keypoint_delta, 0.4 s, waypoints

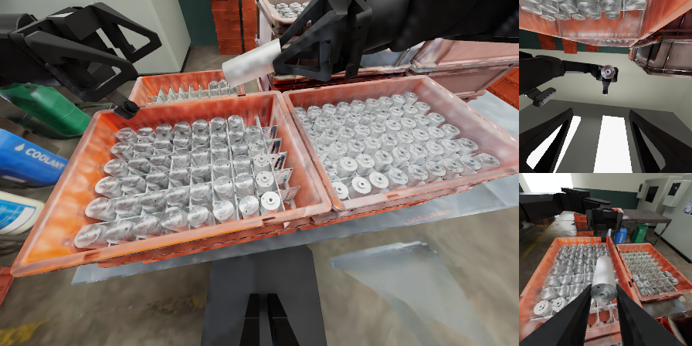R 31 99 251, -94 33 0, -2 -5 100, 34. L -164 91 242, 100 0 -2, 2 0 100, 82. Base. Camera 444, 0 87 50, 100 0 0

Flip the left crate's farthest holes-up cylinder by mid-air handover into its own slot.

R466473510543573518540571486 L497500502499501506501501497 B500500500
